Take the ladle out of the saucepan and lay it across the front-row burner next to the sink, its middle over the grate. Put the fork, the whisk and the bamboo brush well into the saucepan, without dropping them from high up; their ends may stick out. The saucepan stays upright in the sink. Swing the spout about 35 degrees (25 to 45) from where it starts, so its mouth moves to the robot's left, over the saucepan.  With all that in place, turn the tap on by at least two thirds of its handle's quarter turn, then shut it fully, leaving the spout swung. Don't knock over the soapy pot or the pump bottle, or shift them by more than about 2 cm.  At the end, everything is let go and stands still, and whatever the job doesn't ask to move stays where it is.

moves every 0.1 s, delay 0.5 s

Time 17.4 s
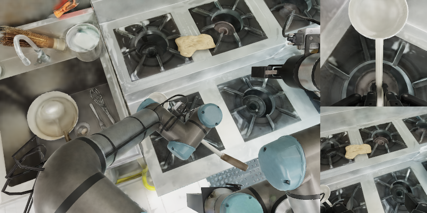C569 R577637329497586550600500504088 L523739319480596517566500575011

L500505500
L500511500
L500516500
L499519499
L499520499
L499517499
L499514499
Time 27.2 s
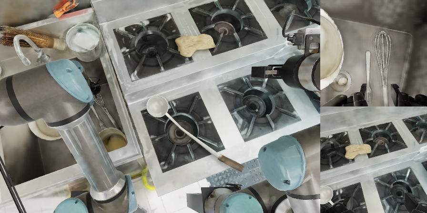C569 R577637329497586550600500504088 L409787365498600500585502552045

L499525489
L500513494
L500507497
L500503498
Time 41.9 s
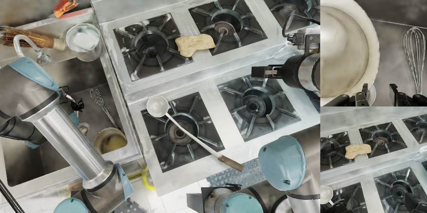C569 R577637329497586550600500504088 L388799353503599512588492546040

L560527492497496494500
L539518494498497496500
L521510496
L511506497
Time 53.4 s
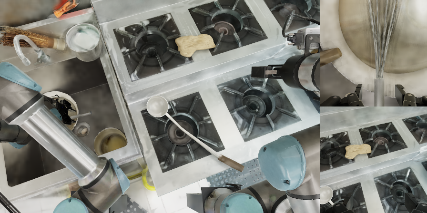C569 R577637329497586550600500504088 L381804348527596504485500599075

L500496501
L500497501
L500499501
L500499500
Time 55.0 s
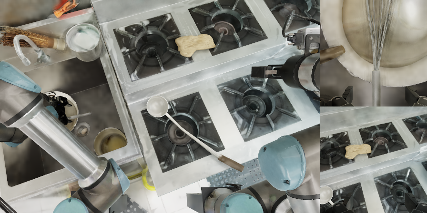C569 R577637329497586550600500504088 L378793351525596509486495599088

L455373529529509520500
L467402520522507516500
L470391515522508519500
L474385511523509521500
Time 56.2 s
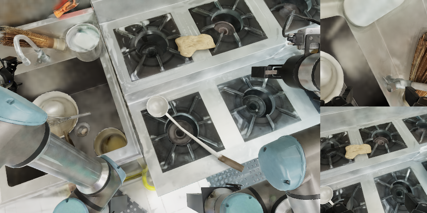C569 R577637329497586550600500504088 L349714372494576565521437575088

hold
hold
hold
L494493516503502502500
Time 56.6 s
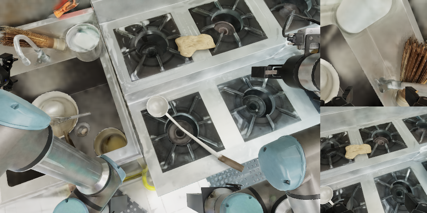C569 R577637329497586550600500504088 L348711372493574567523436573088

L483474551511507507500
L475457584519512512500
L476453591521514514500
L482463573517512511500
L490476548511508507500
L495488527506505504500
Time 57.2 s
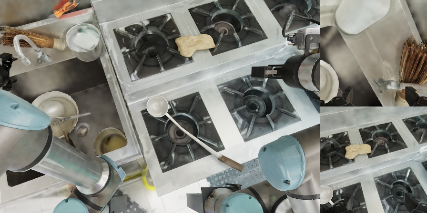C569 R577637329497586550600500504088 L347710374492572569524435572088

L498495514503502502500
L500498507
L500500504
hold
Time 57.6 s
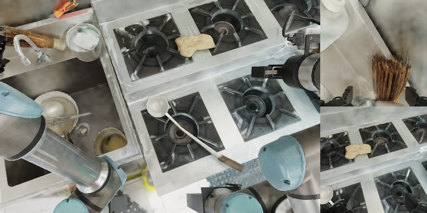C569 R577637329497586550600500504088 L342699393493560580538428558088

hold
hold
hold
hold
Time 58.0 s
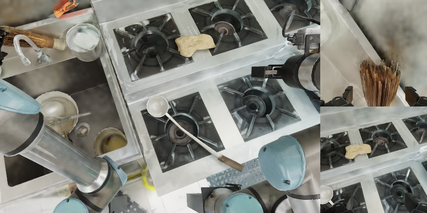C569 R577637329497586550600500504088 L341698396494558581541427555088

L501500504
L502501510
L503501513
L502504516
L501507518
L499510519
L499512520
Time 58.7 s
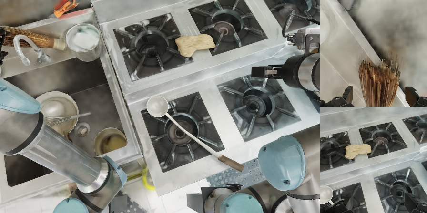C569 R577637329497586550600500504088 L341698397494558581540427555088

L498513520
L498514520
L499513518
L499511515
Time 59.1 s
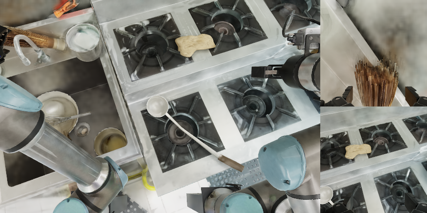C569 R577637329497586550600500504088 L342699401494558581540427555088

L499509513
L499507510
L499506509
L499504506
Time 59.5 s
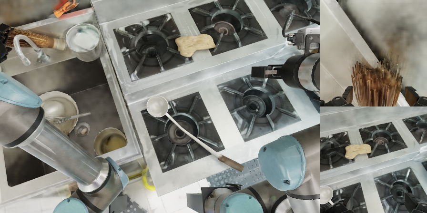C569 R577637329497586550600500504088 L341702406494558581540427555088

L500502504
L500501502500500500460
L500500501500500500460
L500500500500500500460
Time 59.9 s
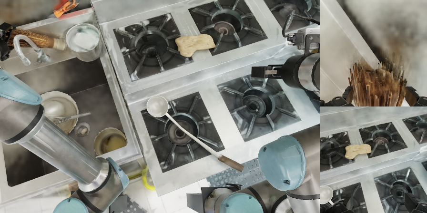C569 R577637329497586550600500504088 L341705409494558581540427555088

hold
L499501500500500500460
L500501500500500500460
L500501500500500500460
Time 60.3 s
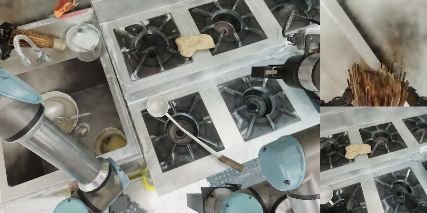C569 R577637329497586550600500504088 L341705410494558581540427555088

hold
hold
hold
hold
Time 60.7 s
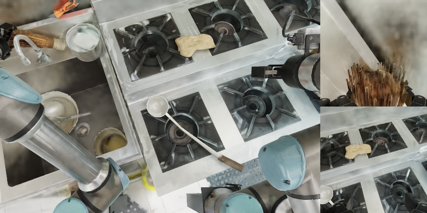C569 R577637329497586550600500504088 L341705410494558581540427555079

L499500500
L499499499
L498498499
L497497499
L495495498
L494494498
L492493497
L493492498
L494491498
L494491498
L494491498
L494491498
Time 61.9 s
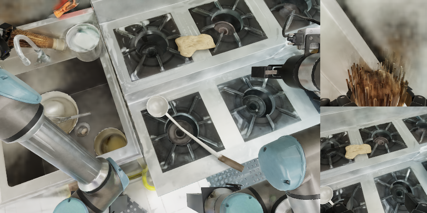C569 R577637329497586550600500504088 L340705409494558581540427555079

L494490498
L494489498
L494488498
L494488498
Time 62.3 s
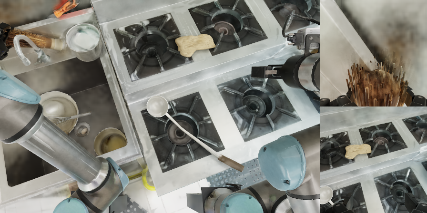C569 R577637329497586550600500504088 L339704409494558581540427556079

L494487498
L494487498
L494487498
L494486498
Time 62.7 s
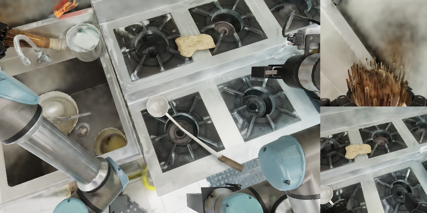C569 R577637329497586550600500504088 L337703408494558581540427556079

L495485499
L496484499
L497483499
L497483499
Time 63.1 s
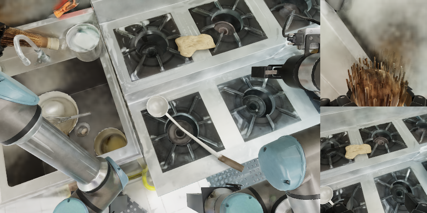C569 R577637329497586550600500504088 L336701408494558581540427556079

L498481499
L498481499
L499479500
L499478500
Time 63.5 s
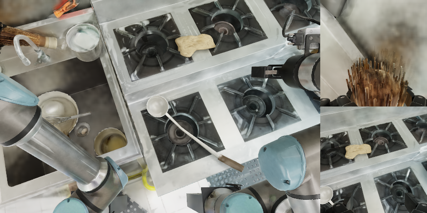C569 R577637329497586550600500504088 L335698407494558581540427556079

L500477500
L500476500
L500474500
L500473500
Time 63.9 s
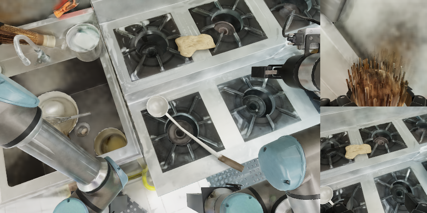C569 R577637329497586550600500504088 L334695407494558581540427556079

L500472500
L500475500
L500475500
L500474500
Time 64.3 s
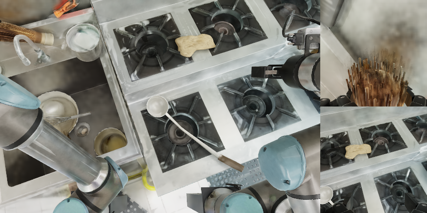C569 R577637329497586550600500504088 L334690407494558581540427556079

L500473500
L500472500
L500471500
L500477500
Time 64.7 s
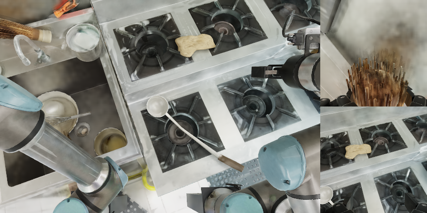C569 R577637329497586550600500504088 L334685407494558581540427556079

L500477500
L500476500
L500474499
L501472499
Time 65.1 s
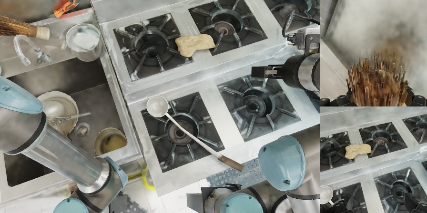C569 R577637329497586550600500504088 L334680407494558581540427556079

L501471499
L501475499
L501481499
L501486500
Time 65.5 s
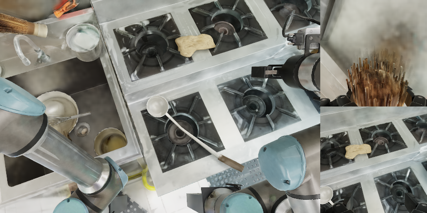C569 R577637329497586550600500504088 L334675407494558581540427556079

L501491500
L500493500
L500494500
L501495500
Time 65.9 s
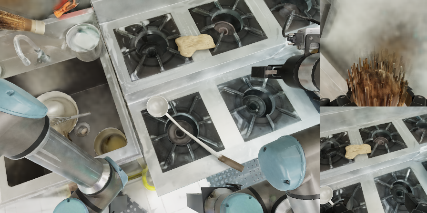C569 R577637329497586550600500504088 L334670407494558581540427556079

L501495500
L500497500
hold
hold
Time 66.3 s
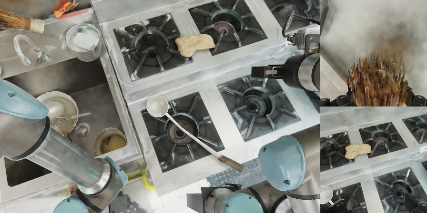C569 R577637329497586550600500504088 L334668407494558581540427555079

hold
hold
hold
L509497502499502503490
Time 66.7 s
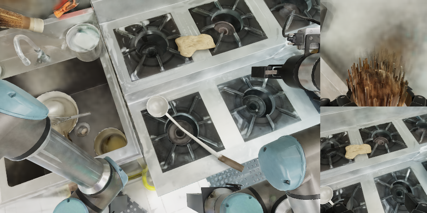C569 R577637329497586550600500504088 L334667407494558581540427555079

L533486506497508511490
L564473509495515521490
L595460510494522530490
L615453507493527537490
L594462504495522530490
L589464499495521529490
L570473497496516523490
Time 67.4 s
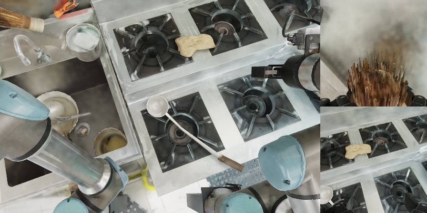C569 R577637329497586550600500504088 L338665408494558581546430554079

L549481497497511516490
L532489497498507510490
L517495498499504505490
L509499498499502502490
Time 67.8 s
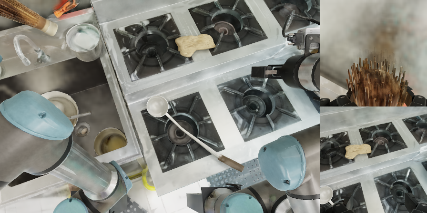C569 R577637329497586550600500504088 L362654410493560579573448545079

L504500499
L502501499
hold
hold
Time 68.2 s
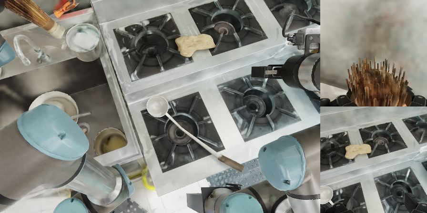C569 R577637329497586550600500504088 L373650409493561579583460539079

hold
L501504499499501501490
L504514497497503505490
L508528492494507509490
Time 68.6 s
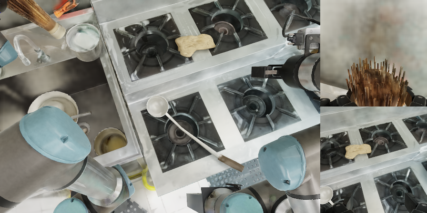C569 R577637329497586550600500504088 L374650409493562579583460539079

L514545487490511515490
L519561480486516520490
L524574474483521524490
L528583467481525527490
L531587462479528528490
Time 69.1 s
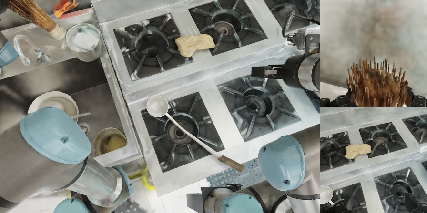C569 R577637329497586550600500504088 L375652408493563577585463538079

L532587457478529528490
L531582456479530526490
L529574457480528523490
L524561462483524519490
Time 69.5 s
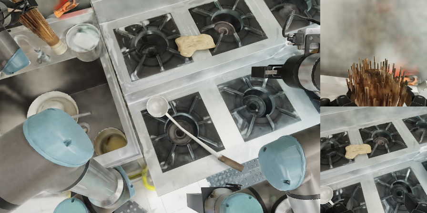C569 R577637329497586550600500504088 L380667404492571570594482529079

L518545471487519514490
L512529481492512509490
L507516489496507506490
L503508494498504503490
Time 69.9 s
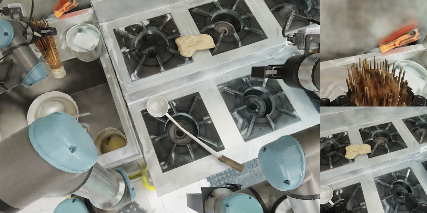C569 R577637329497586550600500504088 L387688393490580559600507506079

L501503498
hold
hold
hold
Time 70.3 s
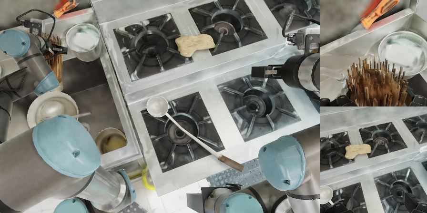C569 R577637329497586550600500504088 L392698387489585552598518490079

L499502500
L497510501498502502490
L493521501496506504490
L489537501492510507490
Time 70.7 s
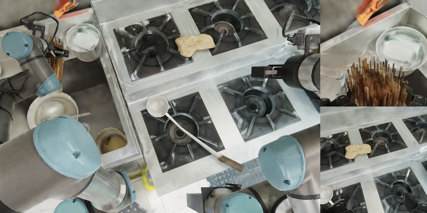C569 R577637329497586550600500504088 L392699386489585551597519488079

L485552500489514510490
L481566499486518513490
L478579497484523515490
L477590494481527516490
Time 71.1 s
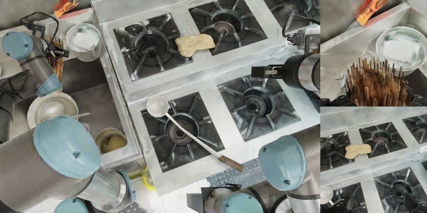C569 R577637329497586550600500504088 L392700386489585551597520487079

L477599490479530516490
L477606486477533516490
L479611481476535515490
L481614476475537514490
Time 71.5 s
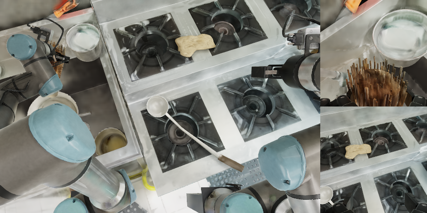C569 R577637329497586550600500504088 L388713386487589544592527473079

L484614471474538513490
L486612467474538511490
L489607463474537510490
L492601462475536508490
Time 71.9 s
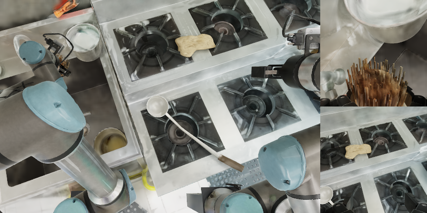C569 R577637329497586550600500504088 L382737383484594531578531446079

L494592461477533506490
L496582463479530504490
L498569466482526503490
L499556472485521502490
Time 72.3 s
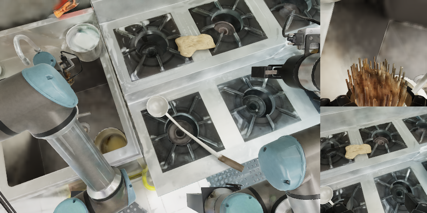C569 R577637329497586550600500504088 L378764377481597516553524419079

L500541479489515501490
L500526486493510501490
L500515492496506500490
L500508496498503500490
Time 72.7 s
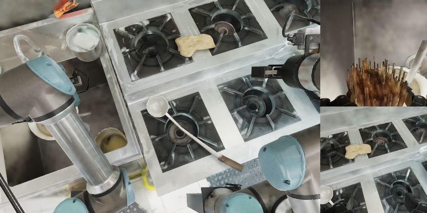C569 R577637329497586550600500504088 L377785368479598503528509404079

L500505498
L500503499
L500502500
hold
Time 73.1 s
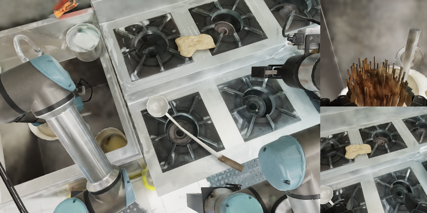C569 R577637329497586550600500504088 L377794363478598497515501401079

hold
hold
hold
hold
